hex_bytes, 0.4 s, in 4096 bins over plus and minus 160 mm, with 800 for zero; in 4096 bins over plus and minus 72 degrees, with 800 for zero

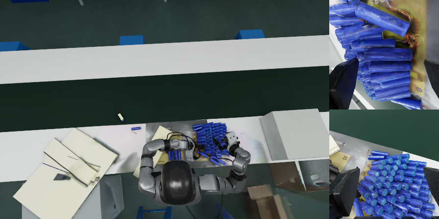R 324 905 184, -36 60 71, 90 4 42, 80. L 225 1054 143, 68 73 3, -72 66 18, 79. Camera 1104, 0 93 36, 100 0 0

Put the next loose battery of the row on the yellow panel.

8008008008008008000007F98017FF800800800000
